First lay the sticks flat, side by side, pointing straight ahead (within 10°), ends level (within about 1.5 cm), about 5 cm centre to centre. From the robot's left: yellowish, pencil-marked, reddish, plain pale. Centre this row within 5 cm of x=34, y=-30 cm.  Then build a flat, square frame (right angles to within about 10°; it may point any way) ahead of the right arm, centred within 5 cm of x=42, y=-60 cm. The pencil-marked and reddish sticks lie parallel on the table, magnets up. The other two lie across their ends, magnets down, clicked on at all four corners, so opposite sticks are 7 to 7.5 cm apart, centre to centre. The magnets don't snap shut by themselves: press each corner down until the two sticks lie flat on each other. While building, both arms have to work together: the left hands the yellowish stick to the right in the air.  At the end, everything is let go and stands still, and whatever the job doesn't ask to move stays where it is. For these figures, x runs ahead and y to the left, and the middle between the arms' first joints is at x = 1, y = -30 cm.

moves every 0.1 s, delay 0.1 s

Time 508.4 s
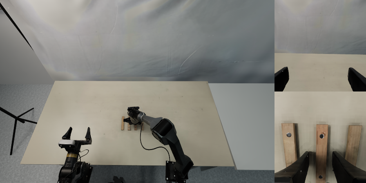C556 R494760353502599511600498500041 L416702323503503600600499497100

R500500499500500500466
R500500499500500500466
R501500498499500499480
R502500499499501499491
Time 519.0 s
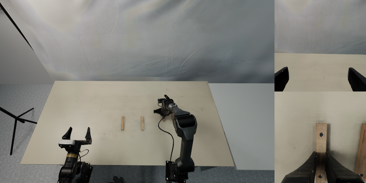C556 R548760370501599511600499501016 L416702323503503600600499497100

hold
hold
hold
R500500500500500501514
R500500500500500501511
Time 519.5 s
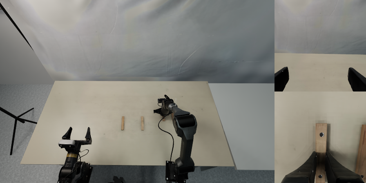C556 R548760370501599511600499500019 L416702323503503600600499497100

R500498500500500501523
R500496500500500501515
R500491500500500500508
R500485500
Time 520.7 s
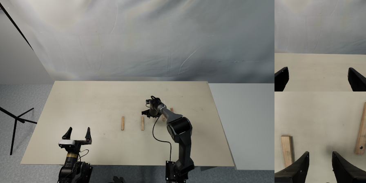C556 R520749359500600502600499502041 L416702323503503600600499497100

R452517478495501499500
R467523485496502500500
R484521494
R492517499
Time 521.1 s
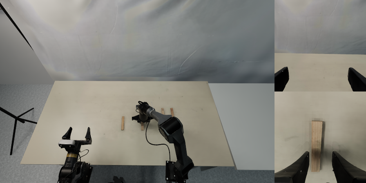C556 R508757352503600495600497502041 L416702323503503600600499497100

R495510502
R496506501
R497503500
R497501499
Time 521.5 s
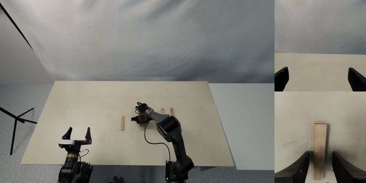C556 R508760352502600496600498502041 L416702323503503600600499497100

R497501499
R498501500
R498501500
R498501500
R497501499
R497502499
R497501499501500500466 L509503506491504496491
R498500500501501500466 L517506512483508492491
R499500499500501500480 L533512523469512489480
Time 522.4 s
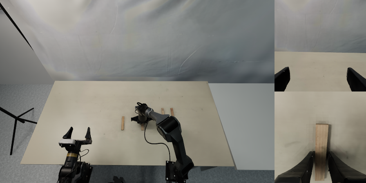C556 R507760352501600497600499502017 L418704325506512599600497494092

R501499498499501499491 L545517531460514486484
R501493498499501499491 L555526535456510489477
R501487498499501499491 L555531532459507492484
R500488499 L540525522472502497492
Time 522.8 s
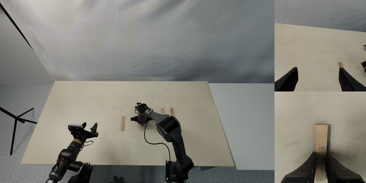C556 R507760352502600497600498502017 L433712335524553581597478485062

R508473505500510500490 L539529520476499502487
R516458511501519501490 L544536521476498506488
R530455518501535501490 L552546521476498509483
R541460523501545501490 L553551518478497510488
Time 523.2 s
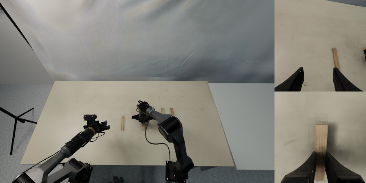C556 R511752355502600496599498485017 L447725341520576561598481492044

R547472524501552501490 L551555511483496512492
R548478524500554501490 L549555507487496513500
R547484523500554501490 L540548503491496512500
R547487523500554501490 L531540501495497510500
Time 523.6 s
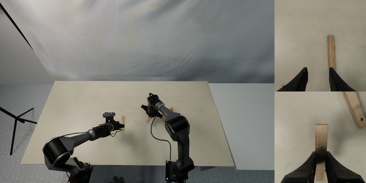C556 R527747363500600496575497433017 L464745344508588546600493497036

R547492523500553501490 L520527500498497508500
R547498523500553501490 L514519500499498506500
R539504519499545501490 L509511501500499504500
R531507515499537501490 L506506502501499503500
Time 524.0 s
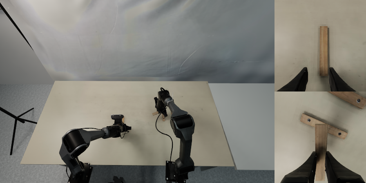C556 R543747371498600497526498403017 L469754343501590543600500499036

R520507510500526501490 L504502502
R513507508501518501490 L502499502
R507505507501511501490 L501498502
R504505505501507501490 L501497502
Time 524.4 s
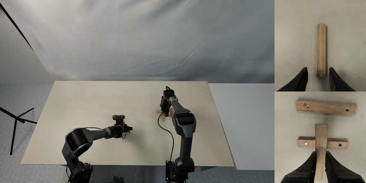C556 R548750373497600497503497400017 L470755343500590544600501499036

R502502503500504500490 L501497502
R501499502 L501497502
R500497501 L501498502
R500496502 L501498502
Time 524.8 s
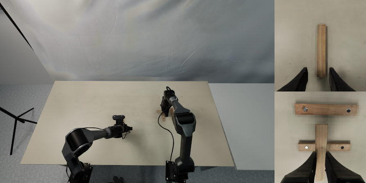C556 R549751373496600496501496400017 L470754343500590544600501499036

R500496502 L500498502
R500496502 L500498501
R500496502 L500498501
R499496502 L500498501
R499497502 L500498501
R500497502 L500498501
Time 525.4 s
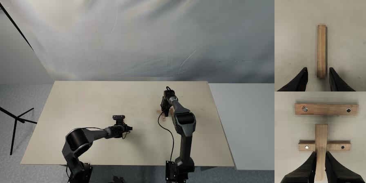C556 R549751373496600496500496400017 L470754343499590544600501499036

R500497502 L501499501
R500497502 L501499501
R500497502
R500498502
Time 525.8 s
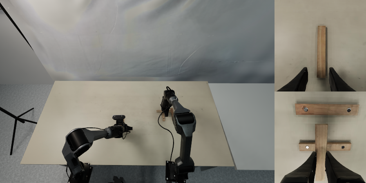C556 R549751374496600497500497400017 L470754343499590545600502500036

R500498501
R500498501
R500498501
R500498501
R500498501
R500498501
R500498501
R500498501
R500498501
R500498501
R500498501
R507499506502500500490 L502511500
R516501511503501500490 L505522499
R522502515504501500490 L505525499
R525505516504500500490 L505523499
R519505512503499499490 L503518498
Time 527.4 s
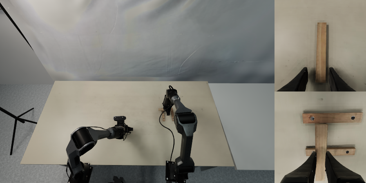C556 R554751377496600501497500400017 L471760344498589545600503500036

R513505509 L501515497
R506505505 L499512496
R503507502 L498512494497500500500
R502508500 L497512493496500501500
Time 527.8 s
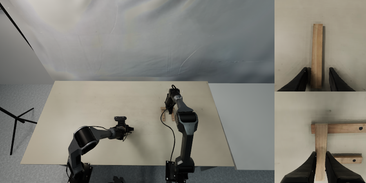C556 R557752380496600502496502400017 L472761345499588548600501501036

R502510500 L496511493496501501500
R502511499 L496511493496501501500
R502512498 L497512493496501501500
R502513497 L496512493497501501500
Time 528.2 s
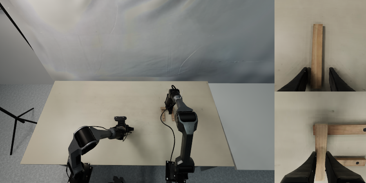C556 R557754381496600503497503400017 L472761345499588548600501501036

R501513496 L496511493497501501500
R501514496 L496512493496500501500
R501514496 L496512493496501501500
R501515496 L496511493496501501500
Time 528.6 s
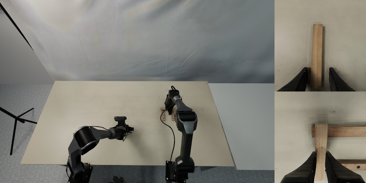C556 R557757381496600503497503400017 L472761345499588548600501501036

R501515496 L496511493496501501500
R501512496 L496511493496501501500
R501509496 L496511493496501501500
R501509496 L496512493496501501500
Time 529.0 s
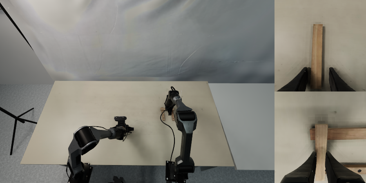C556 R557758381496600504497503400017 L472761345499588548600501501036

R501509496 L496511493496501501500
R501509496 L496511493496501501500
R501508496 L496511493496501501500
R501507496 L496511493496501501500
R501508496 L496511493496500501500
R500503498499499500514 L496505493496500501500
R500499501 L496498493496501501500
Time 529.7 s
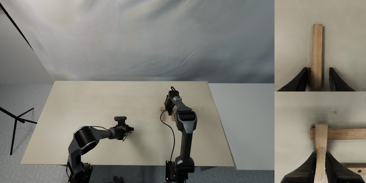C556 R557758381496600504497503400020 L472761345499588548600501501036

R500499500499499500518 L497485493496501501500
R500495501500499500509 L497472494
R500488502 L498472496
R500482502 L499478497
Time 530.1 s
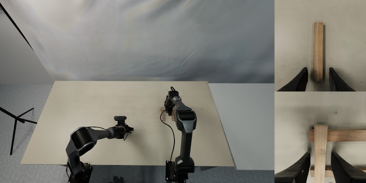C556 R557759381497600503498503400038 L472756343498590544600503499036

R500464501500500501500 L499491497
R500447500500500502500 L500499498
R500443499501500508500
R499448497501499514500
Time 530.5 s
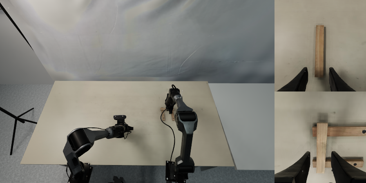C556 R558747381492600503498502400038 L471754343497590544600503500036

R498469496498499515500
R497485495495499513500
R496495496495499509500
R496501497496499505500
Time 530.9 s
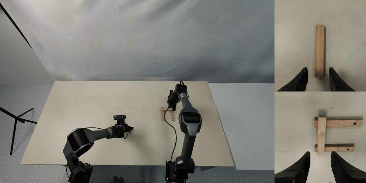C556 R558743381480598500497499400038 L471754343497590544600503500036

R497500498497499503500
R498497499
R499495499
R499495499
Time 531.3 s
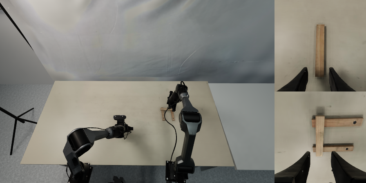C556 R558744380479598499498498400038 L471754343497590544600503500036

R499495499
R498495499
R498495499
R499496499
R499496499
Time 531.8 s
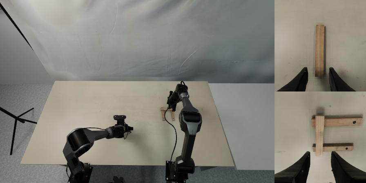C556 R558744380479598499498498400038 L471754343498590544600503500036

R499496500
R499496500
R499496499
R499496499
R499496499
R499496499
R499496499
R499497500
R500497500
R500497500
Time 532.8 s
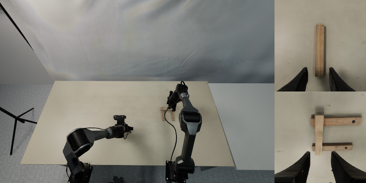C556 R558743380478598498498498400038 L471754343498590544600503500036

R500498500
R500498500
R500498500
R500498500
R500498500
R500498500
L500505500
L501511499
L501517499
L500521500
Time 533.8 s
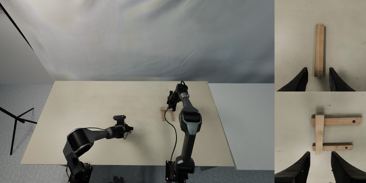C556 R558743380478598498498498400038 L471756343498590544600501501036

L500520499
L500518499
L500512499
L499508499
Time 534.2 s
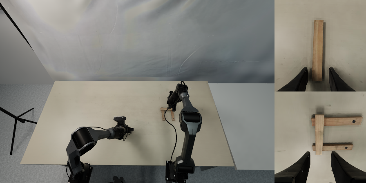C556 R558743380478598498498498400038 L472760343499590544600500501036

L499506499
L499505499
L499505499
L499505499
L499505499
L499505499
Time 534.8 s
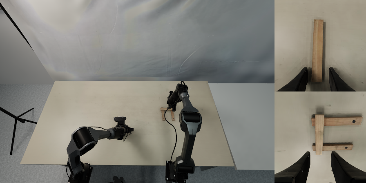C556 R558743380478598498498498400038 L472760343499590544600501501036

L499504499
L500502499
L500502499
L500502499
